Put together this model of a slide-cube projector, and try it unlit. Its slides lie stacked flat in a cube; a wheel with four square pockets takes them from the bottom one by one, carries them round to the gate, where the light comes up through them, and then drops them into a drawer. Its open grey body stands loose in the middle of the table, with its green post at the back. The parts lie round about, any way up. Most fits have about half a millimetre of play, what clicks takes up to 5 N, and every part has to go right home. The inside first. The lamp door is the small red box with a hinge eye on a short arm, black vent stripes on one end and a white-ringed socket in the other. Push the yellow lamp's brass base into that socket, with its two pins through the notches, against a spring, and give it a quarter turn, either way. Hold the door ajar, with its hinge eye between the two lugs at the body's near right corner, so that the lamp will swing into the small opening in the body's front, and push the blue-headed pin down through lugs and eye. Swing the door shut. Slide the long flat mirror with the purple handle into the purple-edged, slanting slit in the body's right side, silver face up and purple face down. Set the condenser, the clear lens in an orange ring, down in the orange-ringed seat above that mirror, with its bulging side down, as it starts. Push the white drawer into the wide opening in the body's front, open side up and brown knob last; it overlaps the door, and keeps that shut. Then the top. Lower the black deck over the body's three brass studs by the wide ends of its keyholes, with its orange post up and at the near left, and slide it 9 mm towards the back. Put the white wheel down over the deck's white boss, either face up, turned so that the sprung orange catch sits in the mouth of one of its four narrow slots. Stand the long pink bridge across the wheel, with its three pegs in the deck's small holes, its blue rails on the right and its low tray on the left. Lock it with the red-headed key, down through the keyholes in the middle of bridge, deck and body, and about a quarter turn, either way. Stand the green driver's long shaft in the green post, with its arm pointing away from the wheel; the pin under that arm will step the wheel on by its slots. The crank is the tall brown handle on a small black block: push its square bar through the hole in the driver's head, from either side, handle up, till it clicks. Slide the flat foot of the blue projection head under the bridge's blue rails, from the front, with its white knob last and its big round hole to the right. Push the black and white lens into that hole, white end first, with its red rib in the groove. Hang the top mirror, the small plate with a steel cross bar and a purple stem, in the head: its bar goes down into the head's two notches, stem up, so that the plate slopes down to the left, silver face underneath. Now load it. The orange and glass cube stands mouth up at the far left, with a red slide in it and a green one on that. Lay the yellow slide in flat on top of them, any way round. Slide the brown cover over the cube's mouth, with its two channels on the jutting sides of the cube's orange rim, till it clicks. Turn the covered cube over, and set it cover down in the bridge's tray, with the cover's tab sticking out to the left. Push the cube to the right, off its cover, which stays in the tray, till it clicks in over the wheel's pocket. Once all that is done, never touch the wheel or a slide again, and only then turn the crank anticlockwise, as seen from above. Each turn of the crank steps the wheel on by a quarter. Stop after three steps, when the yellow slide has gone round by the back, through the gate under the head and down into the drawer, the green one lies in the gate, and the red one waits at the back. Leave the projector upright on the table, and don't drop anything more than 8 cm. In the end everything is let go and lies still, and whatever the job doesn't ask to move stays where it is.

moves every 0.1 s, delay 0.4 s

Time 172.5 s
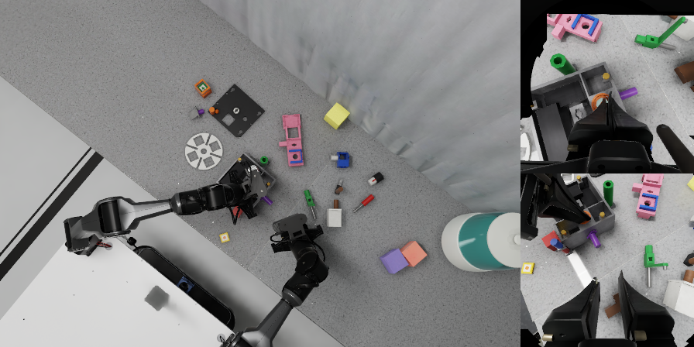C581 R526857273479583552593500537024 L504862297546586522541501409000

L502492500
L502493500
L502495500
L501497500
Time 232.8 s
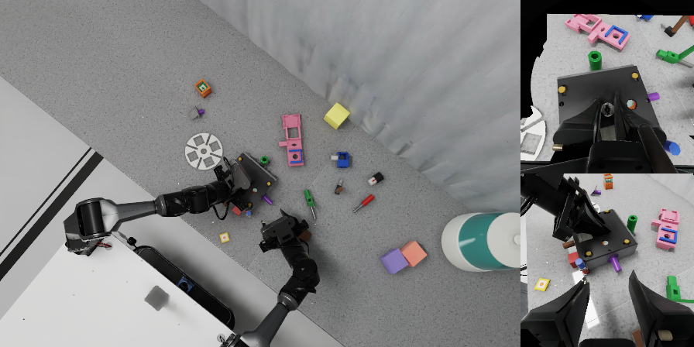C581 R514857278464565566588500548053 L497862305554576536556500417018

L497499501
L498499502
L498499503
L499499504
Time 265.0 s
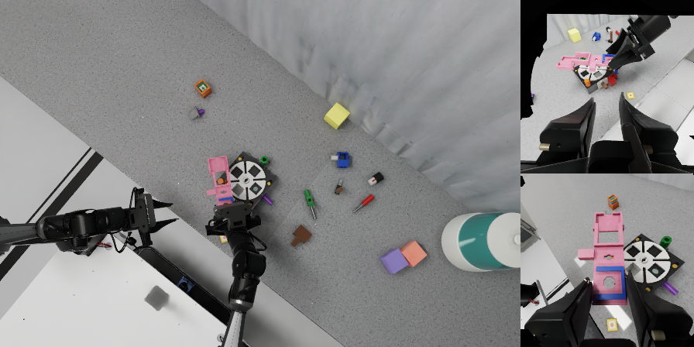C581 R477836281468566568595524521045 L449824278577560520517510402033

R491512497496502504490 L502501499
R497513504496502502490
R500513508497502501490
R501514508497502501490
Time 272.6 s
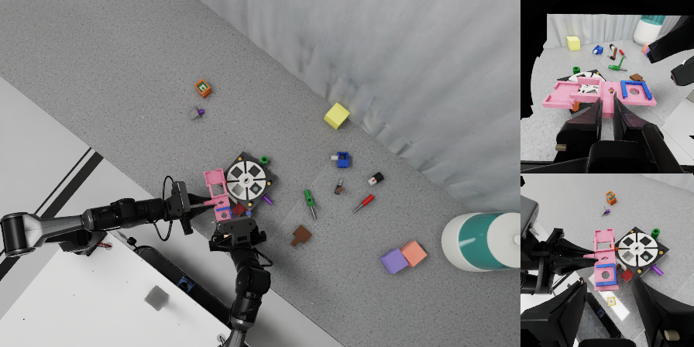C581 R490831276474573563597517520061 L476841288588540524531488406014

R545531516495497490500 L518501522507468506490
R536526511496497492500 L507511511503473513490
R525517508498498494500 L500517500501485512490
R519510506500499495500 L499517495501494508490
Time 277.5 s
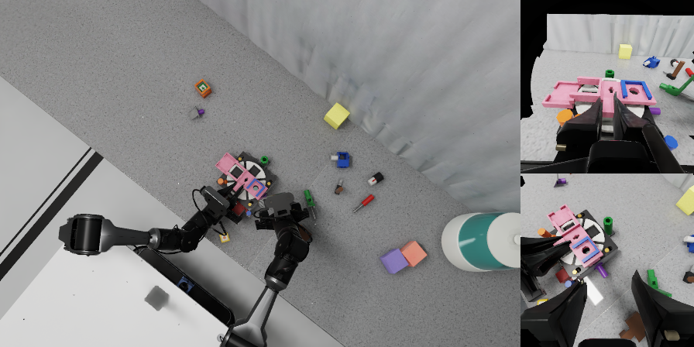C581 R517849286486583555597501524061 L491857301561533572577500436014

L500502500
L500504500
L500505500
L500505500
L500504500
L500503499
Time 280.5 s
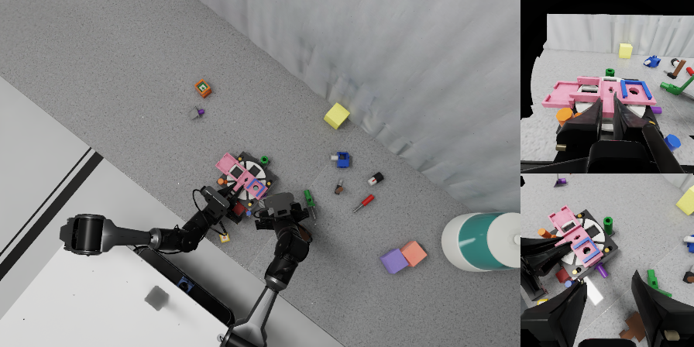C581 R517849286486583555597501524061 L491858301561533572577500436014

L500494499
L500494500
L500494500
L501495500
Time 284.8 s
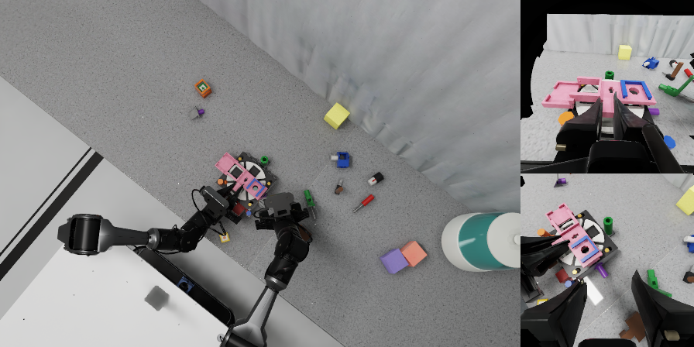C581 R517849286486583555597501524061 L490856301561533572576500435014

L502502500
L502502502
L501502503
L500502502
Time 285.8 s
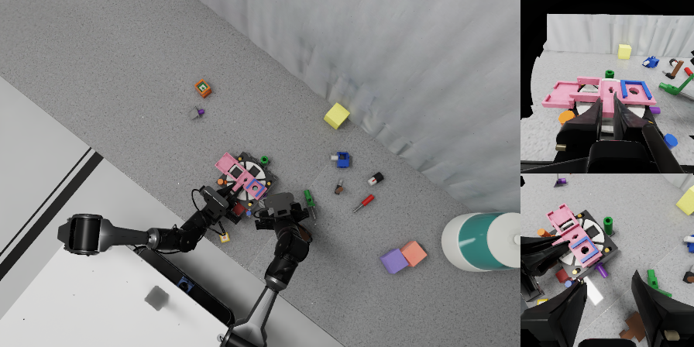C581 R517849286486583555597501524061 L490856301561533572576501435014

L500504501
L500504500
L500504500
L500503501
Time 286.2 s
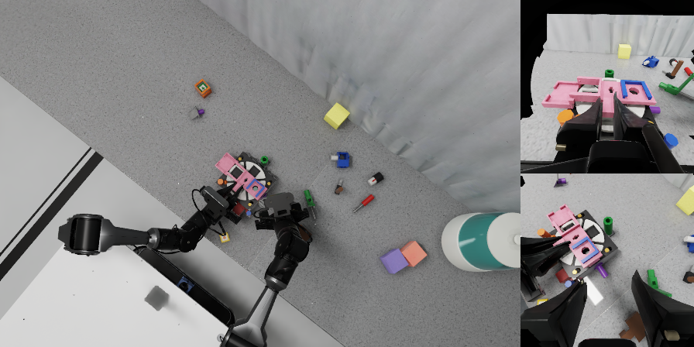C581 R517849286486583555597501524061 L490857301562533572576501435014

L500502501
hold
hold
L499500500500500500514
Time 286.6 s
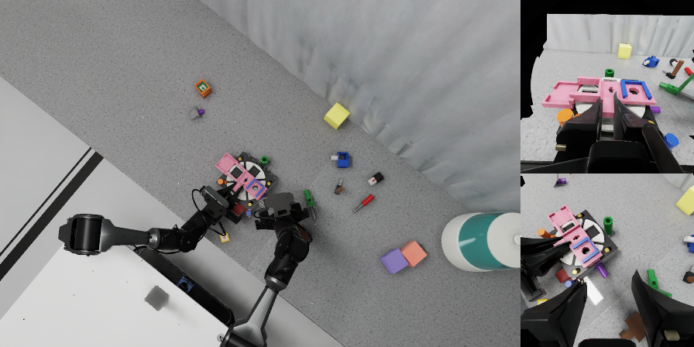C581 R517849286486583555597501524061 L490858301561533572576500435014

L499500500500500500510
L499500500500500500508
hold
hold
hold
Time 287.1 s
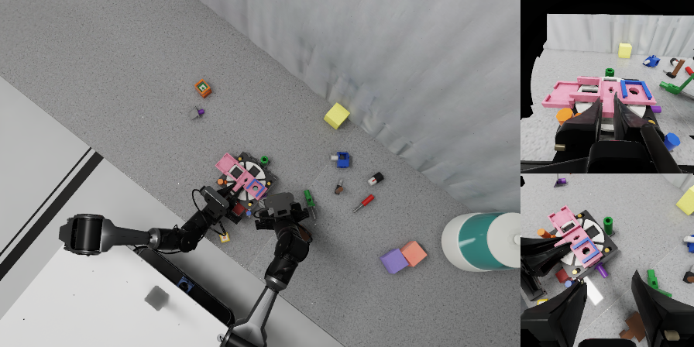C581 R517849286486583555597501524061 L490858301561533572576500435024

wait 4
R512498500502505500474 L500488500
R525495501503510499474 L500477500
R548492501507518499486 L502466499501508494500
R566489502510525499500 L505459497501516487500
R580494502512530498500 L502475487495528490500
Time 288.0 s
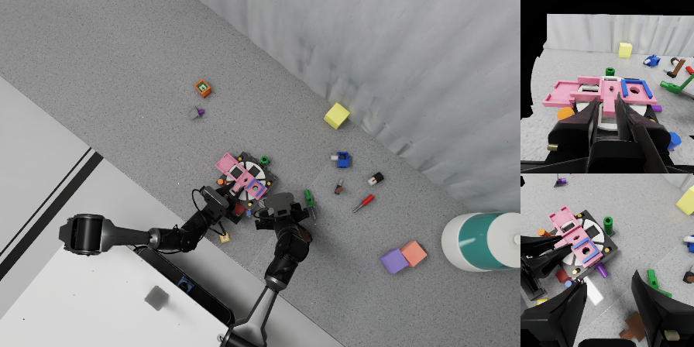C581 R518849286486583555597501524050 L490858301561533572576500435024

R585500503513532498500 L497495477490536497500
R587507502514533498500 L494502467488539510500
R588512501515533497500 L493500463488538519500
R586518501515532496500 L491496466493531526500
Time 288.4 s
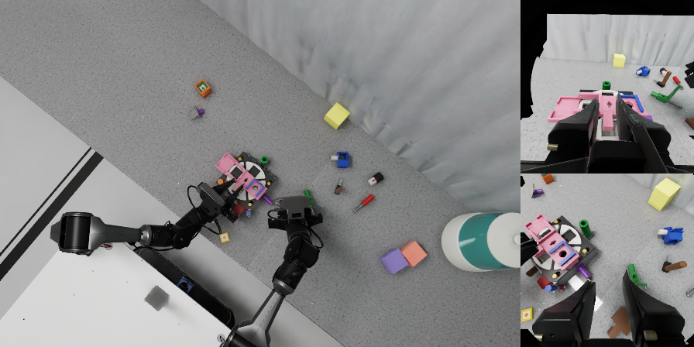C581 R535847286499579562600499502036 L490847301573526563567494426024

R584520501515531495500 L490494472497524527500
R575521501514527494500 L490495485501513523500
R567520500513523494500 L491495495503505519500
R549514503510516494500 L496494498500500509500
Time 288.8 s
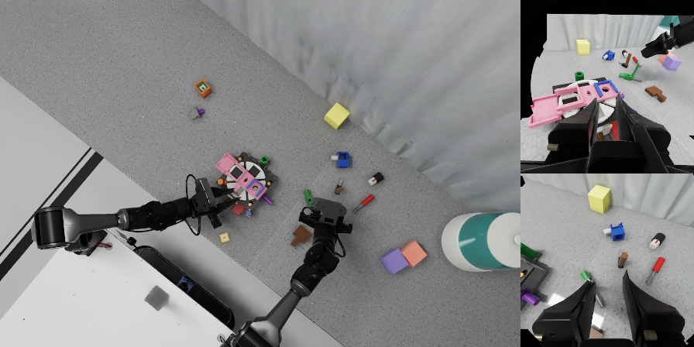C581 R561854286523571567595499468036 L488848289586546523529492405024

R534508505507510494500 L501493498497499503500
R521495505505505494500 L504495495495499499500
R515485504505503494500 L506494494495499498500
R512477503505502493500 L506494494495499497500
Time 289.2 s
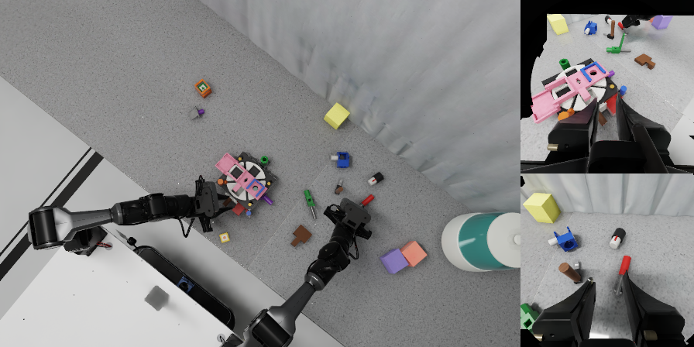C581 R581868286540565565584502446036 L484848287574565517518505402024

R512474502505502493500 L506494495495499497500
R512475501504502493500 L506495495496499497500
R512476501504502493500 L504497496497500498500
R510478500503502494500 L503499498
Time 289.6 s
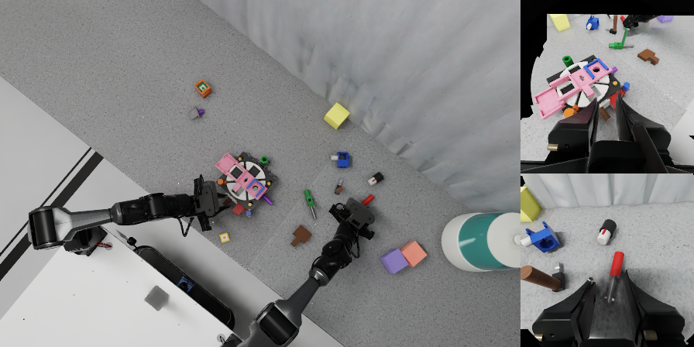C581 R583873287541565564582504443036 L483848287573566517518505402024

R507484499502501495500 L502500499
R504489499501501497500
R502495499
hold
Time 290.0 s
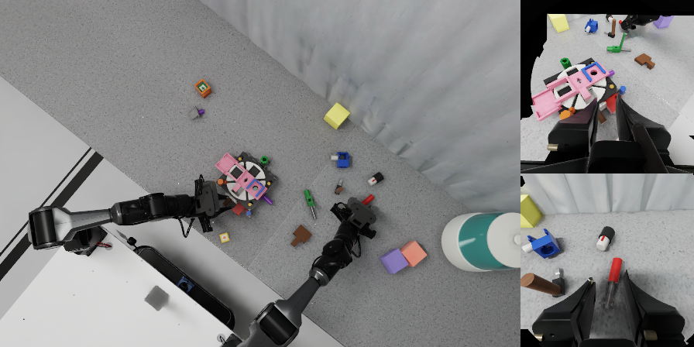C581 R585870287544562565582502442036 L484847286574565515519501402024

hold
hold
hold
R502505503499500499500
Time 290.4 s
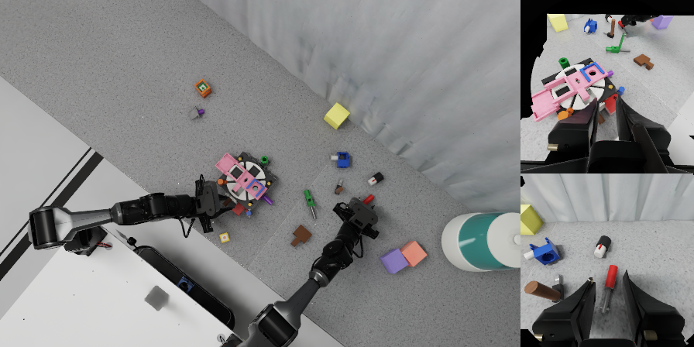C581 R586867287546560565581500442036 L485847286574565515519501402024

R505511505498500498500
R506514507
R505519509
R502517508
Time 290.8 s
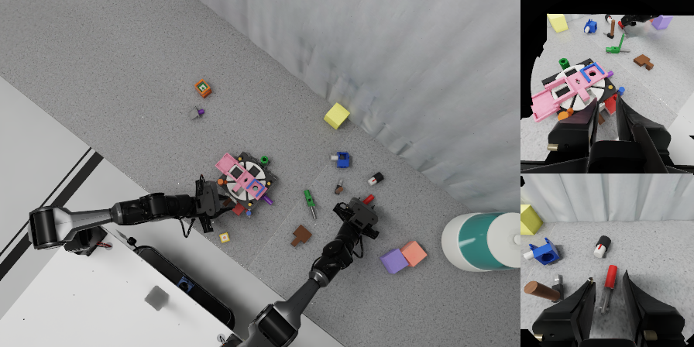C581 R586867287547560565581501442036 L485847286575565515519501402024

R500513507
R499508506
R498505505
R498504504
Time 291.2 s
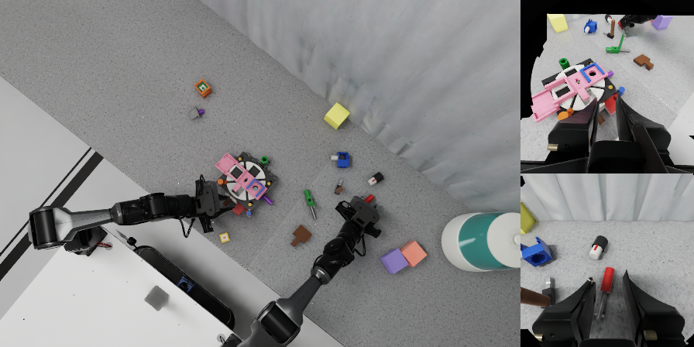C581 R589870288548560564581498441036 L485847286575565515519501402024

R498505503
R498505503
R498505503
R498504503
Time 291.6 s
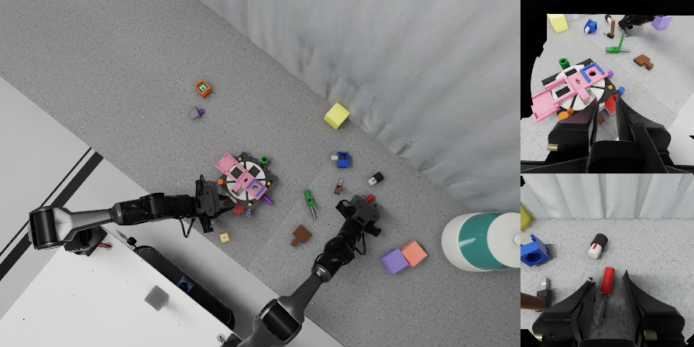C581 R589871289548560564581498441036 L485847286575565515519501402024

R498502502
hold
hold
hold
hold
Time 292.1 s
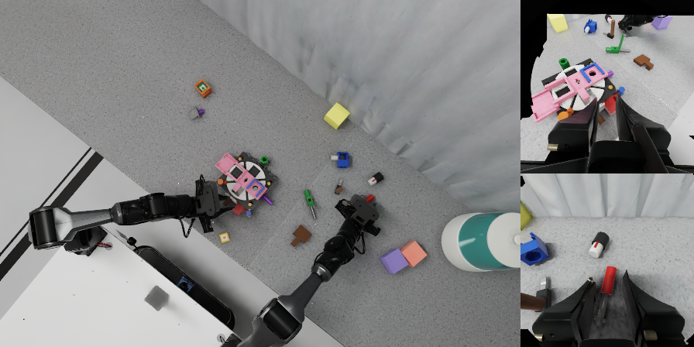C581 R589872289547560564581498442036 L485847286575565515519501402024

R500500500500500500465
R500500500500500500465
R500500500500500500480
R500500500500501500486
R500500500500500500486
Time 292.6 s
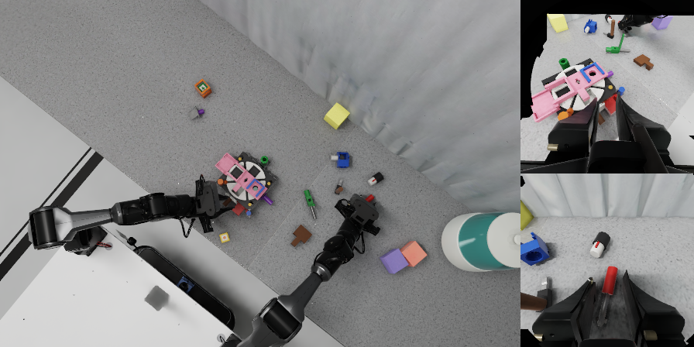C581 R589872290547560564581498442021 L485847286575565515519501402024

R500500500500500500486
hold
hold
hold
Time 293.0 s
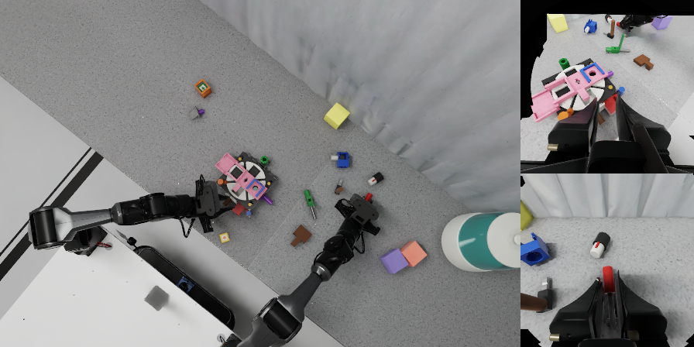C581 R588872290548560564581498441015 L485847286575565515519501402024

hold
R499490498 L497497501495496501511
R497479497 L493494503491493502511
R483462497505500496490 L485489504481488504506
R471446499509500491490 L478484504474484505500
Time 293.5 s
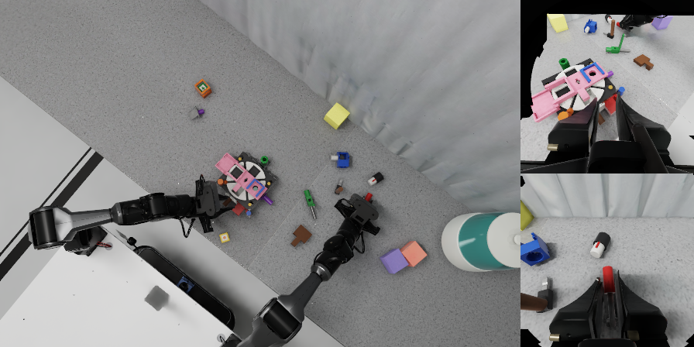C581 R588872290548560564581498442015 L485847286575565515519501402024

R453442500513499488490 L471478503466482504500
R440445504514497487490 L468474502461482503500
R430456502513495489490 L466473500457485500500
R427465501511493491490 L465472497455488497500
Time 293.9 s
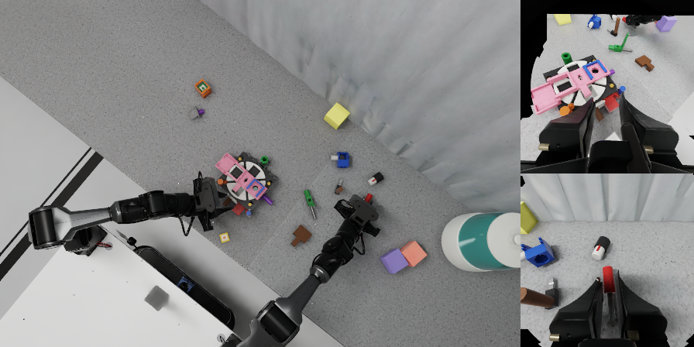C581 R585864288550557566581497441015 L482845288571570512529488405034

R424473499510492492490 L471474494457492493500
R424478497509491493490 L477476490461496490500
R423482496508490493490 L493492485473500493500
R423485495507489493490 L507506481483503496500
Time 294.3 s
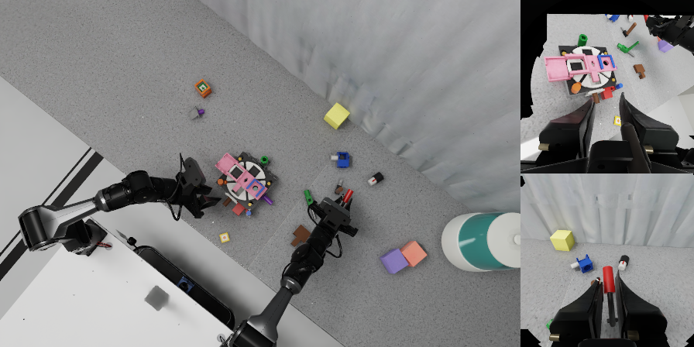C581 R563847290552540576584495446015 L472837292570572498547452426034

R424487496506488493490 L509509480490504499500
R424488496506488494490 L506509483491504500500
R424491495505488494490 L502506485492504501500
R423493494504488494490 L501505485492504501500
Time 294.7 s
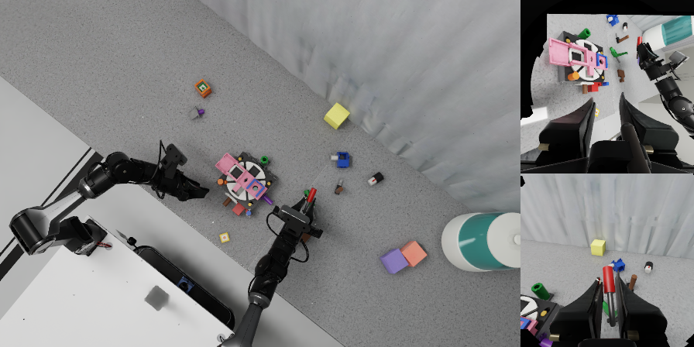C581 R535838289544529585590494456015 L468831293577562486546430446034

R423501491502488493490 L501505485492504501500
R424508488502488492490 L501504485492504501500
R431520490504488490490 L500504486493504501500
R438528493508488489490 L499503489495503501500
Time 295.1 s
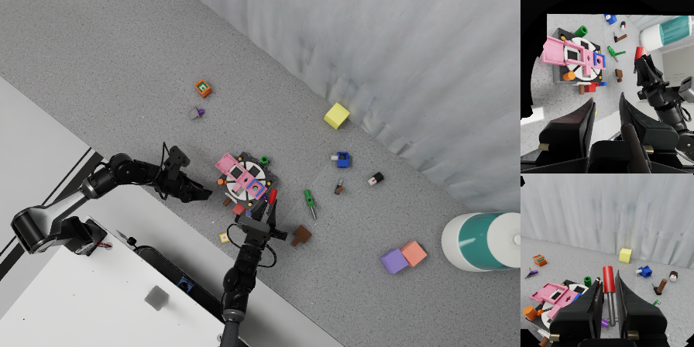C581 R508831287531519593595493469015 L469832293578561485546429446034

R451526497508489491490 L499502493497502501500
R458522500507488492490 L499501497
R473515503504491494490
R483512504502494495490
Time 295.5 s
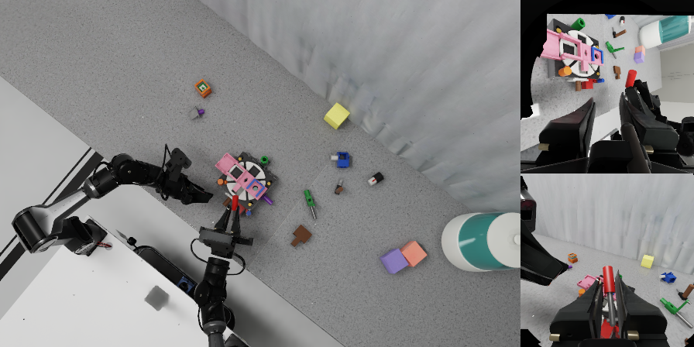C581 R485832282521510597597488480015 L469833290577561480545426449034

R490511504500497495490
R492511504499497495490
R493512504498497495490
R494512504498498495490
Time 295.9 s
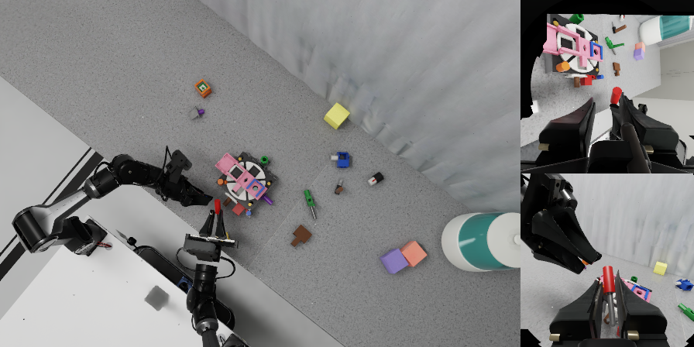C581 R477835281513503599598487487015 L469834289576561478545426449034

R495510504499498496490
R497505502
R498502501
hold
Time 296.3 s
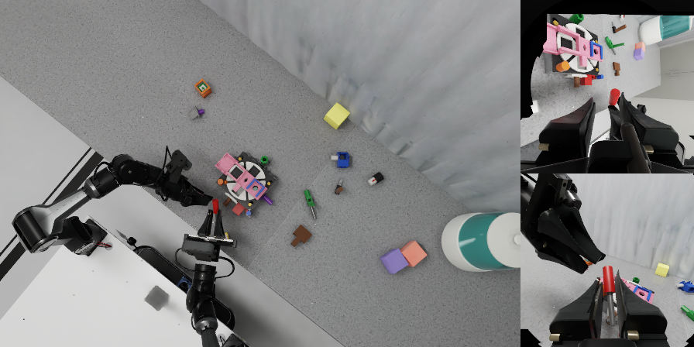C581 R475837282512503599598484488015 L469834289576561478545426449034

hold
hold
hold
L505503499500499501500
